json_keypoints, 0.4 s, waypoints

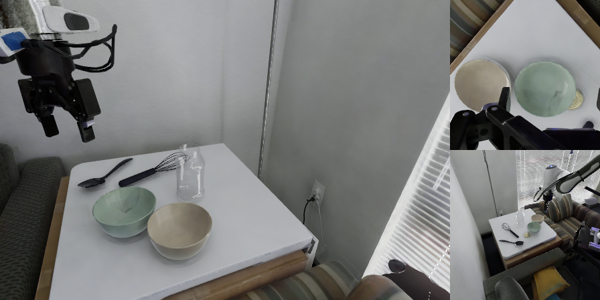R 529 102 293, 0 -12 -99, -18 98 -12, 88. Camera 324 -347 498, 76 46 -46, 54 -84 5
{"arm": {"points": [529.8, 116.0, 411.7, 539.0, 49.4, 298.7, 519.5, 154.4, 286.3]}}

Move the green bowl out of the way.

{"arm": {"points": [590.1, 214.5, 273.2, 609.2, 137.4, 168.4, 582.6, 238.8, 144.2]}}
